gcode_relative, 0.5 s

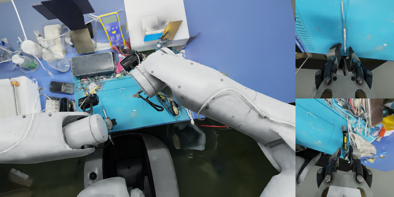R 369 -228 79, 0 0 -100, 51 -86 0, 24. L 255 -21 14, 0 0 -100, 19 -98 0, 19. Camera 298 -192 711, 4 -1 -100, -17 -99 0

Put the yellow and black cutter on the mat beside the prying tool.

T1 G91 G1 X-0.6 Y0.6 Z-0.4 A0.3 B0.1 C-0.1 S25.4
T2 G91 G1 X1.3 Y1.1 Z26.7 A0.0 B0.0 C0.0 S20.0
